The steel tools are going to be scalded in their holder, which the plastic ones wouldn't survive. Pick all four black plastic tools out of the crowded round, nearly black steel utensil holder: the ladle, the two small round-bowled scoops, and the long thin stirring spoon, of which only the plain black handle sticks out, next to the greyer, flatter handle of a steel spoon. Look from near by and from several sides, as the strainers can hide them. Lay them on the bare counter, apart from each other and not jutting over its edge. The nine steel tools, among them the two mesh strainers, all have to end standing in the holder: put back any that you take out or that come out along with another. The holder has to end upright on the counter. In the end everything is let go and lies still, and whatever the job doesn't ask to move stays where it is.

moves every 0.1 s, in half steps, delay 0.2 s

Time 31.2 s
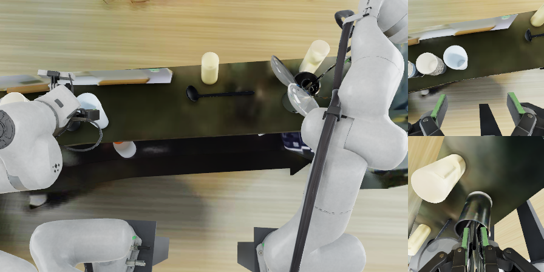C571 R624741408470595499564519426021e582666308 L409704341503587549600501493091e417661190

R486502490501492504500
R486500490501492502500
R486500490501492502500
R488500490501494502500
R488500490501494502500
R488500490501494502500
R488500490501494502500
R488500490501494502500
R488500490501494502500
R489500489
R492496490
R495494491
R497494493
R497494493
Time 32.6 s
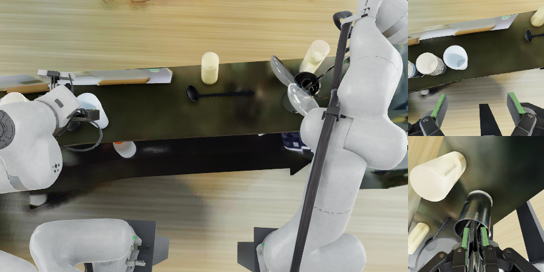C571 R623741408469595498565520427021e582666308 L409704341503587549600501493091e417661190

R497494493
R497494493
R498494494
R498494494
R498494494
R498496494
R499496496
R499498496
R499498496
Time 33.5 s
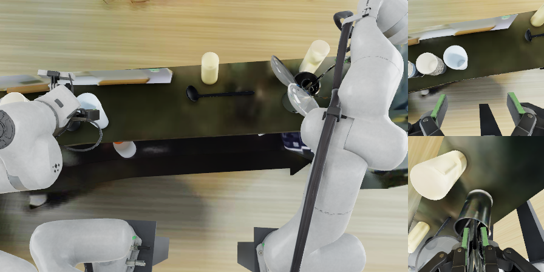C571 R623741407469595499565520427021e582665308 L409704341503587549600501493091e417661190

R499498496502500499478
R499498496502500499478
R499496496500498500482
R499496496500498500493
R499496496500498500493
R499496496500500500493
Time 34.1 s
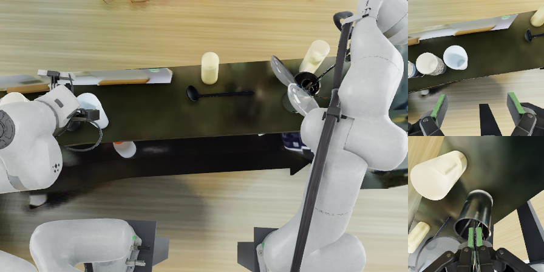C571 R623741408469595499565521427006e582665307 L409704341503587549600501493091e417661190

R499496496
R499496496
R499496496
R499496496
R501488497497504497493
R504478500494510496494
R507470502491514493493
R510466505488518490493
R510462505485520489494
R512464504483522489494
R507470502482526487494
R504476499482528486494
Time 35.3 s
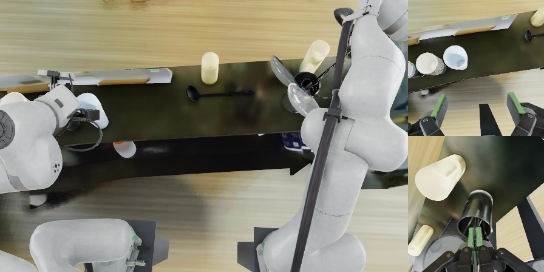C571 R624735408472596499559516421006e581664307 L409704341503587549600501493091e417661190

R493480494480536480494
R484480491477544474493
R475478490476550471494
R472474487478552470494
R470472483478554470494
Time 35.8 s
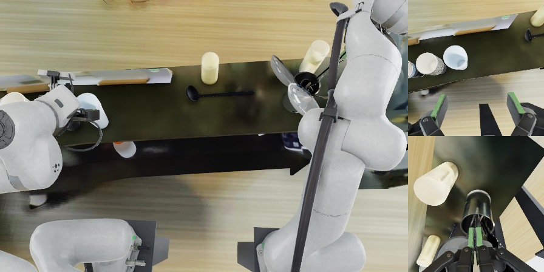C571 R622731408484598494540501408006e577664307 L409704341503587549600501493091e417661190

R471472481480556469494
R473472478480558471494
R473472478480558471493
R472468476486556473494
R471464475488552473494
